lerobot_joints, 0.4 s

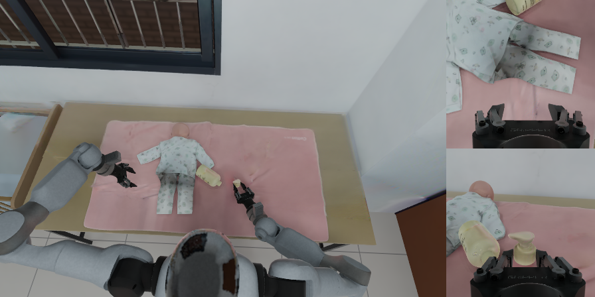R joints -56 36 -33 113 48 3 28, 454 -89 93, 83 43 -36, 43 -90 -8, 34. L joints 95 12 -39 -95 -40 19 61, 407 401 183, 9 -34 -94, -95 -32 2, 69. Camera -15 -28 1333, 47 2 -88, 6 -100 2
{"right_j1.pos": -55.7, "right_j2.pos": 35.9, "right_j3.pos": -33.1, "right_j4.pos": 113.4, "right_j5.pos": 48.3, "right_j6.pos": 3.3, "right_j7.pos": 27.7, "right_grip.pos": 33, "left_j1.pos": 95.4, "left_j2.pos": 12.2, "left_j3.pos": -38.6, "left_j4.pos": -95.1, "left_j5.pos": -39.6, "left_j6.pos": 18.9, "left_j7.pos": 61.3, "left_grip.pos": 68}

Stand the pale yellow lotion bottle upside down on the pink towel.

{"right_j1.pos": -59.3, "right_j2.pos": 40.4, "right_j3.pos": -33.8, "right_j4.pos": 105.0, "right_j5.pos": 39.2, "right_j6.pos": 7.5, "right_j7.pos": 27.7, "right_grip.pos": 30, "left_j1.pos": 100.2, "left_j2.pos": 20.0, "left_j3.pos": -37.5, "left_j4.pos": -91.8, "left_j5.pos": -29.1, "left_j6.pos": 15.4, "left_j7.pos": 62.6, "left_grip.pos": 67}
